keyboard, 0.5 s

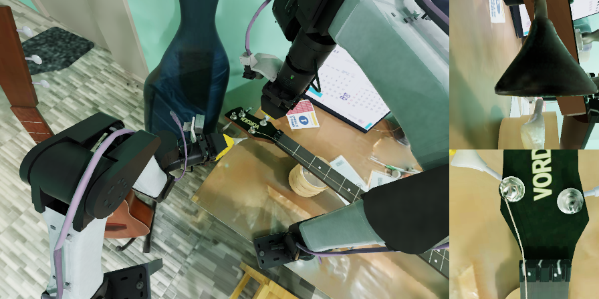R 151 367 270, -3 100 1, 61 1 79, 22. L 64 507 245, 93 5 36, 7 -100 -5, 20. Camera 564, 10 91 41, 99 -10 0

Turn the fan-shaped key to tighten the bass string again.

L> i1
